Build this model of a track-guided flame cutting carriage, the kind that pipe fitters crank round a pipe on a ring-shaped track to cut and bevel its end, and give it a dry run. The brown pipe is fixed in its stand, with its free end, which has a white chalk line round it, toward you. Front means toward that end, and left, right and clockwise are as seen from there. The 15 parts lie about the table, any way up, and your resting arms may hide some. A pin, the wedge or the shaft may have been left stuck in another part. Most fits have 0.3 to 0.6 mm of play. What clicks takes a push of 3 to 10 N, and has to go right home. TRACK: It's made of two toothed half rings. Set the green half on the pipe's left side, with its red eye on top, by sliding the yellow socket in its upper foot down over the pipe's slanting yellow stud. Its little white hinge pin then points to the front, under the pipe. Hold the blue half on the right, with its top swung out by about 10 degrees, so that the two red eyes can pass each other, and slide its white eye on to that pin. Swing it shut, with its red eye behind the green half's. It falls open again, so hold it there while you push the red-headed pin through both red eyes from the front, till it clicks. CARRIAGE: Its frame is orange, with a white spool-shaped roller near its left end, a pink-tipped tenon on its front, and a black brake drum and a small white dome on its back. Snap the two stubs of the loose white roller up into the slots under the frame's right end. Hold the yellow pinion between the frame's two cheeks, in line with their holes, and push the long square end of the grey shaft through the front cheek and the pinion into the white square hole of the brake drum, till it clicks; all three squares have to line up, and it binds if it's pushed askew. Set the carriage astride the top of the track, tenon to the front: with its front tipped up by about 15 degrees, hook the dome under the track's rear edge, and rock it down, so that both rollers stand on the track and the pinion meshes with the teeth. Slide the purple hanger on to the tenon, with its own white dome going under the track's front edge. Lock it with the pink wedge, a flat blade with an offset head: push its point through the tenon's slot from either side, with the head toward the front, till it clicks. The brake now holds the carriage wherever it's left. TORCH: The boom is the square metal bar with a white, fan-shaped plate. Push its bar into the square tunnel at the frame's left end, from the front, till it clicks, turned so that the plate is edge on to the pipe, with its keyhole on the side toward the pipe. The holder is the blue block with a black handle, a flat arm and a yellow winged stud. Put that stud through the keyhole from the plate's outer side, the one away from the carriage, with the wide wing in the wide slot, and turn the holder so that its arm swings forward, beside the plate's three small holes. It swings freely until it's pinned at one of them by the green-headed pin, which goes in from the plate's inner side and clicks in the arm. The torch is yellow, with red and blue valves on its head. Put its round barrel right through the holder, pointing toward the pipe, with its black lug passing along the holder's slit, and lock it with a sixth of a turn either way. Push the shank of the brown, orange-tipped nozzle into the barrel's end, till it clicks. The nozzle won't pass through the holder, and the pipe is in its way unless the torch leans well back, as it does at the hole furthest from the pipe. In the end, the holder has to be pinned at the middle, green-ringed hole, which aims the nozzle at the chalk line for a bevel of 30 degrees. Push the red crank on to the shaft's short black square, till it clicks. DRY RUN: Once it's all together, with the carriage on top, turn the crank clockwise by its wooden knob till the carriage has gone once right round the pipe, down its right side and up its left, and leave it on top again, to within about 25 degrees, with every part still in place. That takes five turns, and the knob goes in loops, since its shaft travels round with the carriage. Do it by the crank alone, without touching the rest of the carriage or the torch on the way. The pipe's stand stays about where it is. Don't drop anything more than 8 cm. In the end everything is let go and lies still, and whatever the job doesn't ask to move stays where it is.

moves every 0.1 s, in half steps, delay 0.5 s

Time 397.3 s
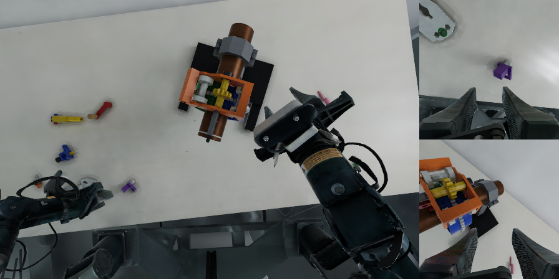C588 R533602272483565574574459554050 L424659210539592494574473561039

L506504506524548513500
L507504507523548511500
L507506507521550513500
L507506507521550513500
L507506507523550514500
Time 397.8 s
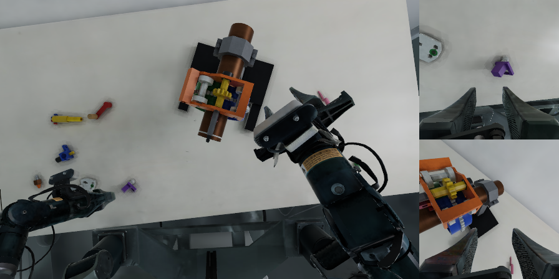C588 R533602272483565574574459554050 L424658210528596497593474526039

L508506508524550513500
L508506508523550511500
L508508508521550513500
L510510507521550513500
L510512507521550513500
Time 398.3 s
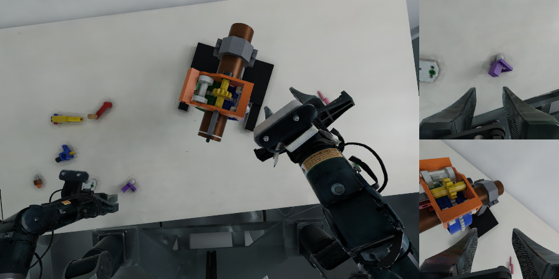C588 R533602272483565574574459554050 L425658211520598502598480492039

L508514506520550511500
L508516503517548511500
L507516501517548511500
L504514501514536509500
L503510503510522507500
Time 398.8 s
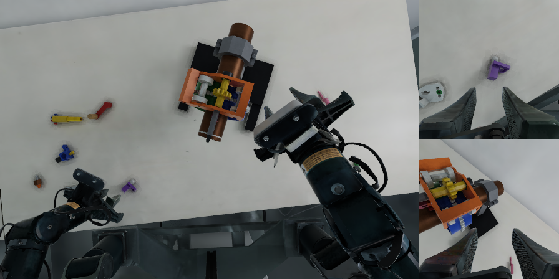C588 R533602272483565574574459554050 L427659213515598509590490458039

L503506503507512504500
L501504501504506501500
hold
hold
hold
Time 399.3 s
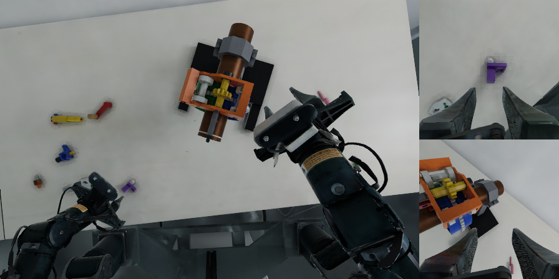C588 R533602272483565574574459554050 L428662213512598514575500433039

hold
hold
hold
hold
hold
